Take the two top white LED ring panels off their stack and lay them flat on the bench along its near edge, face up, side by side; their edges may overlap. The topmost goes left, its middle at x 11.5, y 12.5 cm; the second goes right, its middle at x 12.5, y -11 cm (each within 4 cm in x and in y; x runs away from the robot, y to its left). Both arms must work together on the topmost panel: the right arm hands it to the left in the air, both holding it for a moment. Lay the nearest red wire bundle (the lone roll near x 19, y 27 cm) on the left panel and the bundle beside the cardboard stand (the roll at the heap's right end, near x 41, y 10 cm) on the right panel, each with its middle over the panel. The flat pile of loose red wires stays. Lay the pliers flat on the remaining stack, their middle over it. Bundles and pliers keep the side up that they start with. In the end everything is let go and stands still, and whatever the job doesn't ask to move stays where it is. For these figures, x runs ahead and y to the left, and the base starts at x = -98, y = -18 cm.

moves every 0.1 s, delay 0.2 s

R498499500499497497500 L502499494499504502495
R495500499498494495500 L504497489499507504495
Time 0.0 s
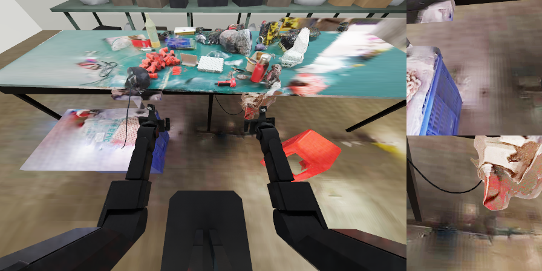C560 R573629351508551585599484500099e581607233 L438627351489551586599513505099e434607232

R493498499497491491488 L503497479498512506487
R493494499496489488488 L504495473497515508491
R489492499495485485480 L505492465497520511481
R486491498495482482488 L510490460497524512486
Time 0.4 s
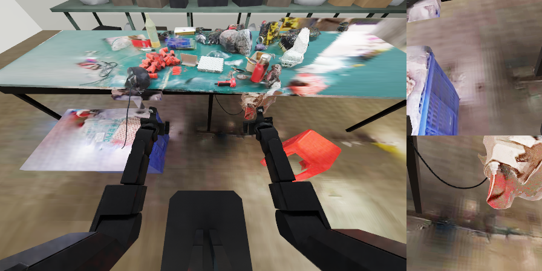C560 R571629350505555584597477509090e584606234 L440628345497554584598518492087e429605228

R486487501495480481481 L509489457497525514479
R486485502496480481489 L511489457496525513487
R487486502496481481481 L512489458496525513479
R485489500495481482488 L512489458497526513487
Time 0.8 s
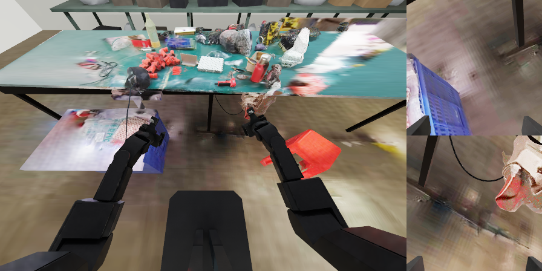C560 R565629348497562578583458536065e593602237 L444627330515561578586531459060e413598218

R485489500495481482481 L512490457496526512479
R487488501496481481488 L512490457496526512487
R487488501496481481481 L513490458496526512479
R487489500495481481488 L514491457496526512487
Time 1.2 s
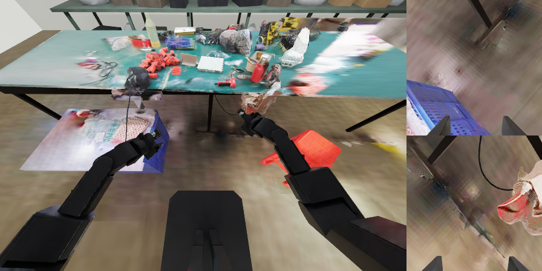C560 R558626346493570571558445560040e601596245 L448624313530570565560539430032e398587214

R486489501495481482482 L512492462497522511486
R487489501495482482489 L510493466497520509494
R489490501496484484488 L509494475498515506491
R489492500497486487495 L505494484499510505500
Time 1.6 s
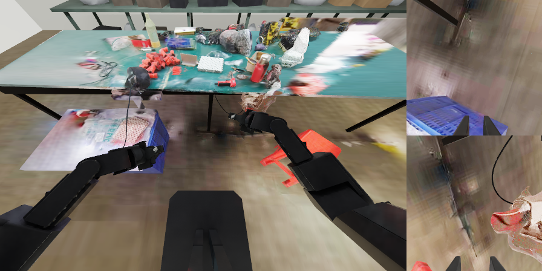C560 R552623345494578562523440577016e605590256 L453622297537579548527541413007e388577215

R494495500497490490491 L504496491500505502500
R496496500498493493500 L503496496
R500497502499497497500 L501497499
R502499501 L500497500
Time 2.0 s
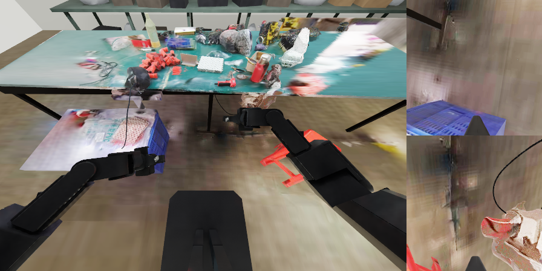C560 R548621344497582558500442582000e605586264 L455622291538582542515539409000e385573216

R503500501 L500497500
R503500501 L500498500
R504500501
R503500501
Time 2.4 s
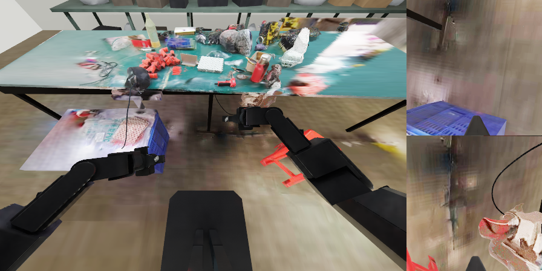C560 R547620345497582557497442582000e605585266 L455621291538582542515539409000e385573216

R503499501
R502499501
hold
hold
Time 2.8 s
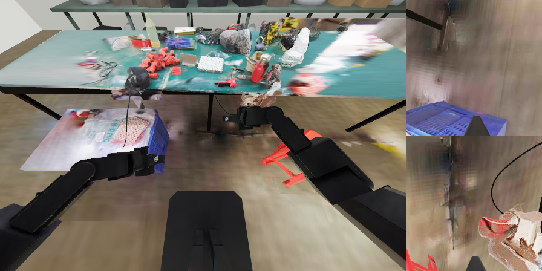C560 R548620345497582558497442582000e605585266 L455621291538582542514540409000e385573216

hold
B505501501
B510502501
B515503500
B519504500
B520504500
B520504500
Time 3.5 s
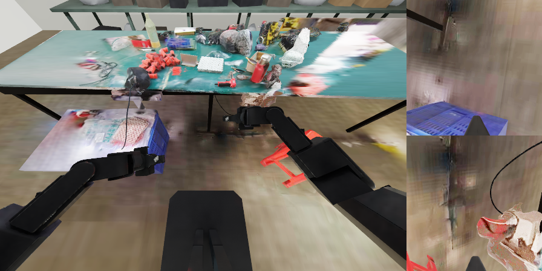C560 R548621344498582558498442582000e604585264 L454622292539582541513540409000e383574217

B520504500
B520505500
B520505500
B520505500
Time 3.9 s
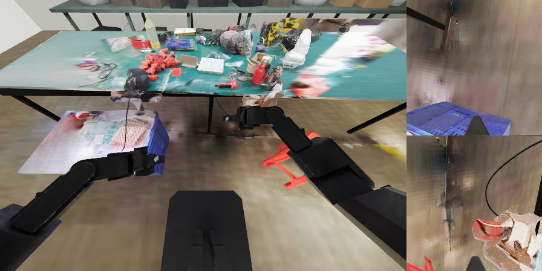C559 R550618346497582558497442582000e607582267 L457619292539582542514540409000e386571217

B520505500
B520505500
B520505500
B520505500
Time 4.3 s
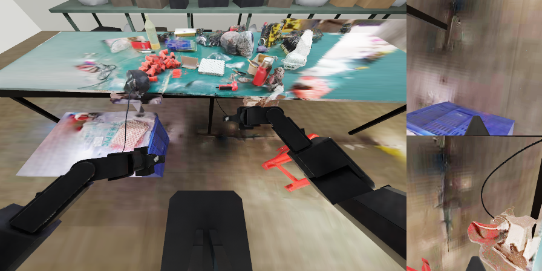C561 R547620341498582558498442582000e603584261 L453621289539582541513540409000e382573215

B520504500
B520504500
B520504500
B520505500
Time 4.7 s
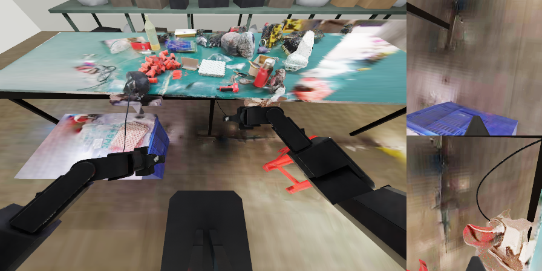C559 R549617348497582557497442582000e607581269 L457618294538582542515540409000e387570218

B520505500
B520505500
B520505500
B520505500
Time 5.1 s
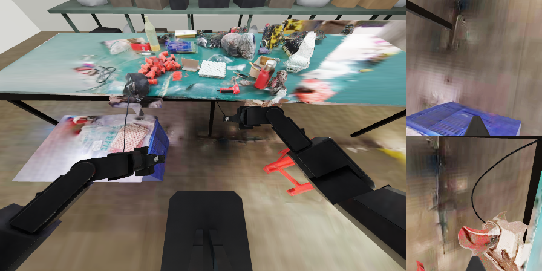C560 R548620345497582557497442582000e605584266 L455621292539582542514540409000e384573217

B520505500
B520505500
B520504500
B520504500
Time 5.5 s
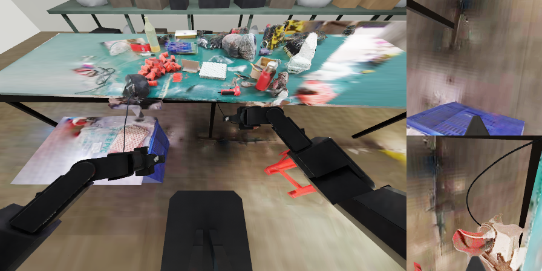C560 R548619346497582558498442582000e604584266 L455620293539582542513540409000e383572219

B520504500
B521505500
B521505500
B521505500
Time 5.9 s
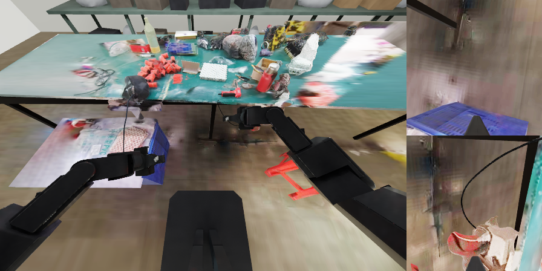C560 R551620343498582558498442582000e607584263 L457621291539582541513540409000e386573217

B520505500
B520505500
B520505500
B520505500
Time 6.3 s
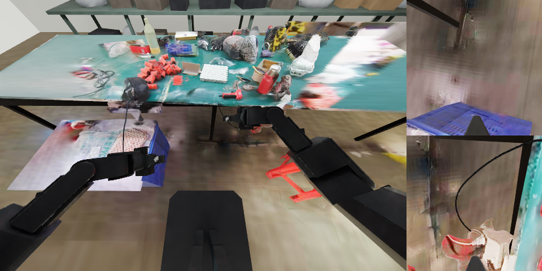C560 R544621347498582558498442582000e600585267 L450622294539582542513540409000e379574220

B520504500
B520504500
B520504500
B520505500
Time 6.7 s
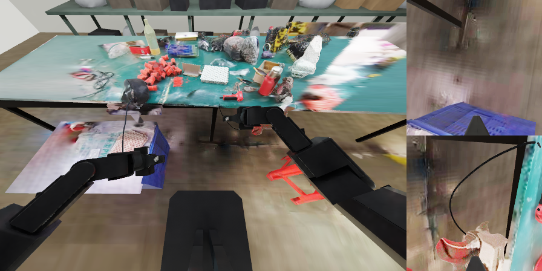C560 R548616344498582558498442582000e604580264 L455617291539582541513540409000e383569217

B520505500
B520505500
B520505500
B520505500
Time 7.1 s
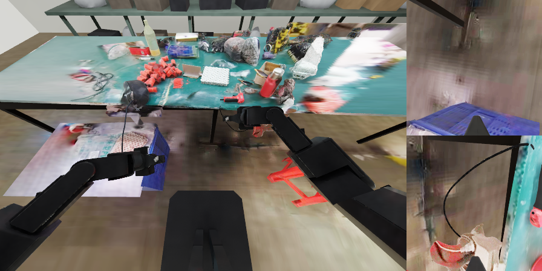C560 R549621344498582558498442582000e606585264 L456622291539582542513540409000e385574217

B520505500
B520505500
B520504500
B520504500
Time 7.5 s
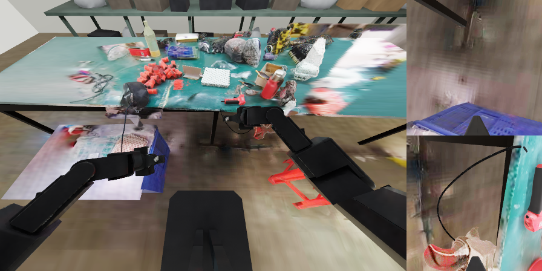C560 R542618345497582557497442582000e599583266 L449619291539582542514540409000e379571216

B520504500
B520505500
B520505500
B520505500
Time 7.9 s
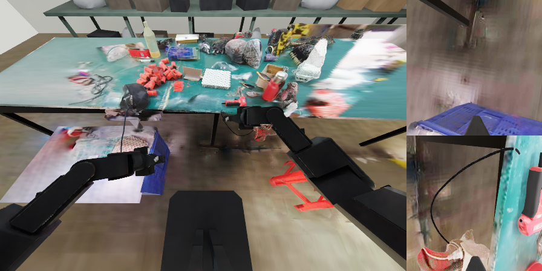C560 R546618347498582558498442582000e602583267 L452619295539582541513540409000e380571221

B520505500
B520505500
B520505500
B520504500
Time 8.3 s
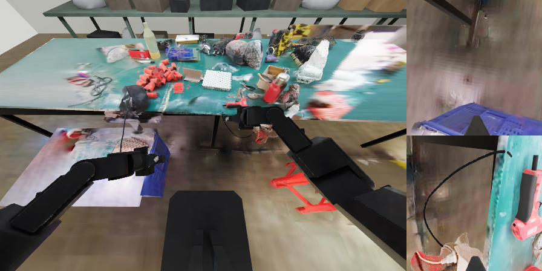C560 R546617342498582558498442582000e602581262 L453618290539582541513540409000e381570216

B520504500
B520504500
B520505500
B520505500
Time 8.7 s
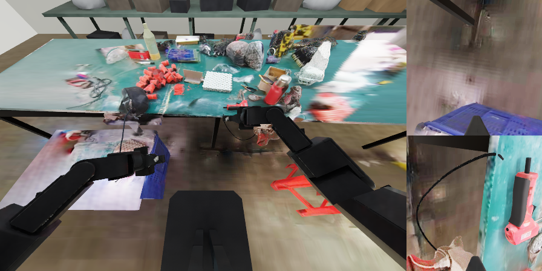C560 R546621345497582557497442582000e602585266 L452622292539582542514540409000e382574217

B520505500
B520505500
B521505500
B521505500
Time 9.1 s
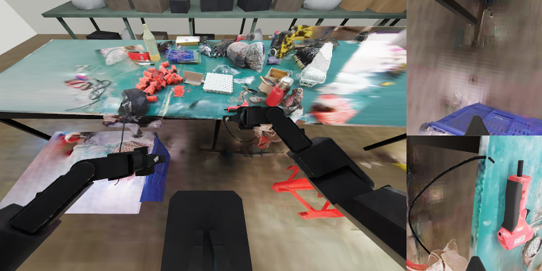C560 R548619346497582557498442582000e604584267 L454620293539582542514540409000e383572218

B521505500
B520504500
B520504500
B520504500
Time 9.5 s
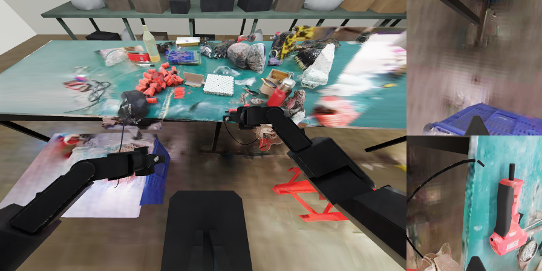C560 R542620341498582558498442582000e598584261 L448621288539582542513540409000e377573214

B520505500
B520505500
B520505500
B520505500
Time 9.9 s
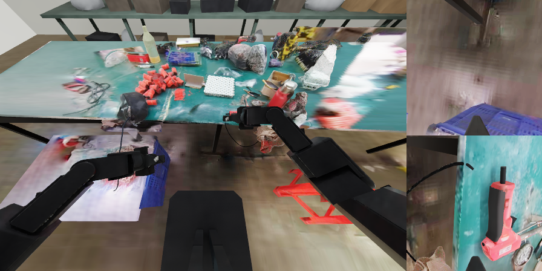C560 R546621344497582557498442582000e602585265 L453622291539582542513540409000e382574217

B520505500
B520505500
B520505500
B520504500
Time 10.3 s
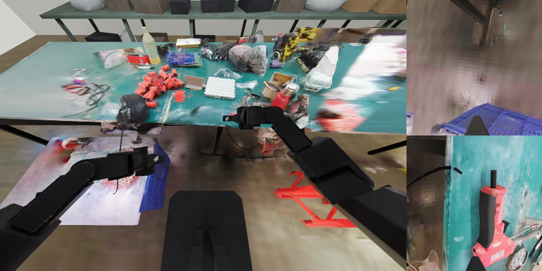C560 R544621341497582557497442582000e601585262 L451622287539582542514540409000e381574213

B520504500
B520504500
B520505500
B520505500
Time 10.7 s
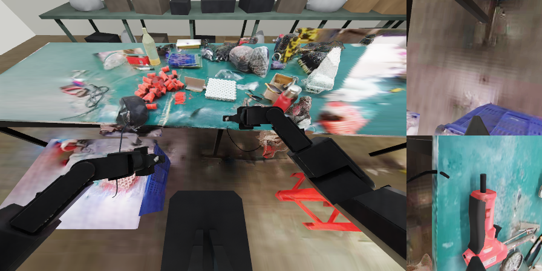C560 R550616345497582557498442582000e606580265 L457617292539582542513540409000e386569217

B520505500
B520505500
B520505500
B520505500
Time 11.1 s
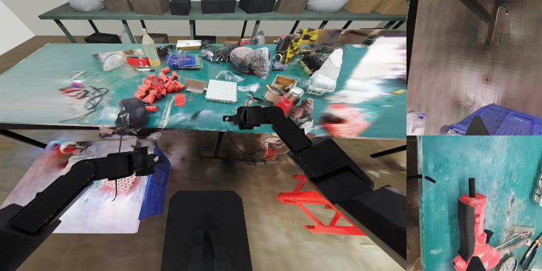C560 R548619349497582557497442582000e606584270 L455620295539582542514540409000e385572220

B520504500
B520504500
B520504500
B520505500
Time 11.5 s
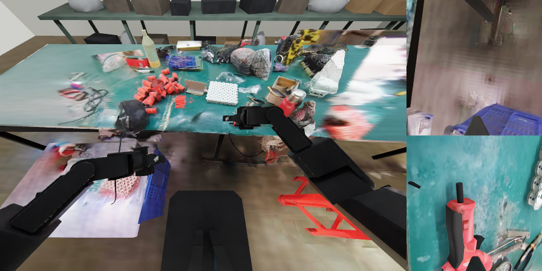C560 R545620344498582558498442582000e601584265 L451621292539582541513540409000e380573217

B520505500
B520505500
B520505500
B520505500
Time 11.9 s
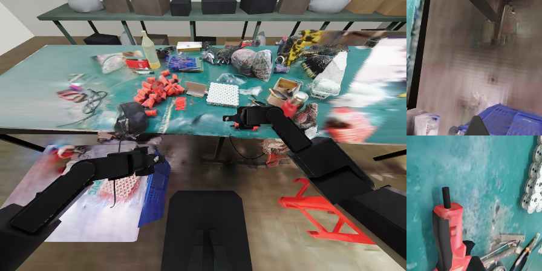C560 R547623345498582558498442582000e603587265 L453624292539582541513540409000e381576218

B521505500
B521505500
B520504500
B520504500
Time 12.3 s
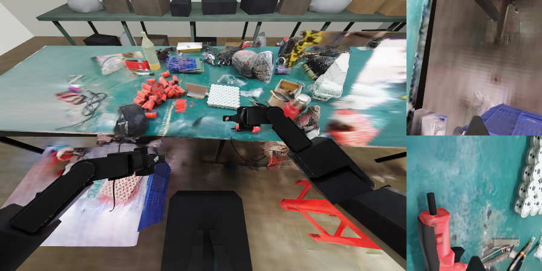C560 R548619344497582557498442582000e604583265 L454620291539582542513540409000e383572217

B520504500
B520505500
B520505500
B520505500
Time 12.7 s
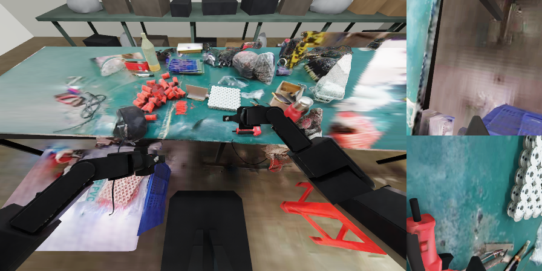C560 R546620345497582557498442582000e602584265 L452621292539582542514540409000e381573217

B520505500
B520505500
B520505500
B520505500
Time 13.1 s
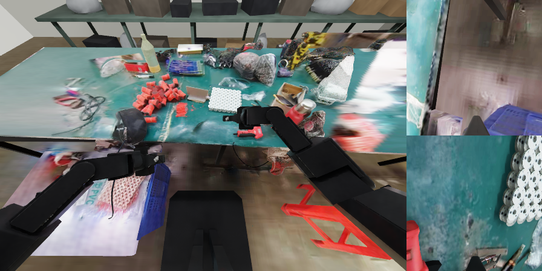C560 R545621348498582558498442582000e601585269 L451622296539582541513540409000e380574221

B520504500
B520504500
B520504500
B520505500
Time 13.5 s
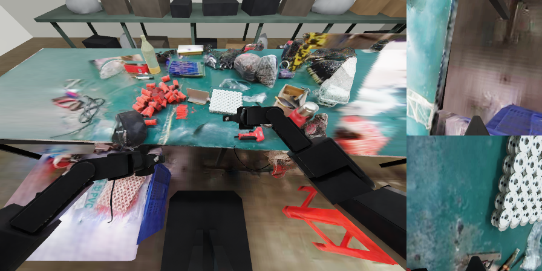C560 R542620343498582557498442582000e598584264 L448621291539582542513540409000e377573216

B520505500
B520505500
B520505500
B520505500
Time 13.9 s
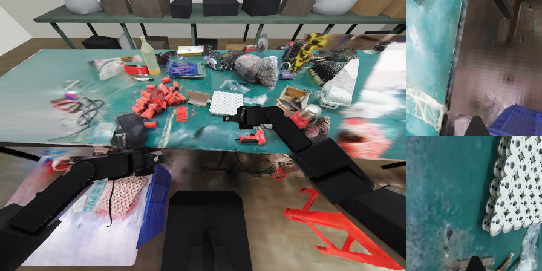C560 R549620344498582558498442582000e605584264 L455621292539582541513540409000e384573218

B520505500
B520504500
B520504500
B520504500
